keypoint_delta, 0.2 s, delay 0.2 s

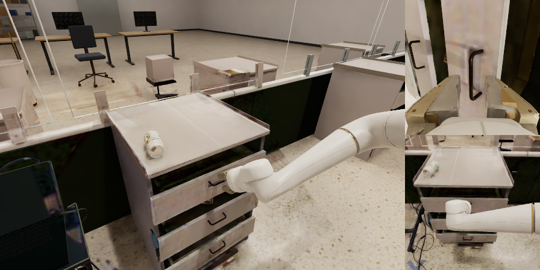R 88 610 676, -41 64 65, -34 -77 54, 32. Camera 1244, 0 50 86, 100 0 0

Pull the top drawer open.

R492515512488477515509526481
